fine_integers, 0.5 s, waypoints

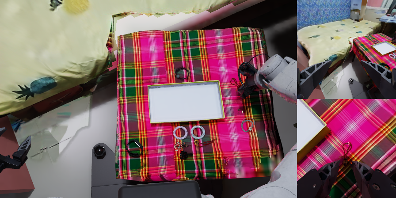R 423 -393 26, 15 14 -98, 71 -71 1, 33. L 256 403 261, 75 -33 -57, -38 -92 3, 79. Camera 86 14 1169, 27 -2 -96, -8 -100 0
42345,-39266,2578,-28216,-11728,-2980,3265,25625,40323,26106,25662,-4900,13338,7880

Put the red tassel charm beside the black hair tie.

42513,-38947,1033,-28217,-11674,-2986,3322,25626,40323,26106,25662,-4900,13338,7880
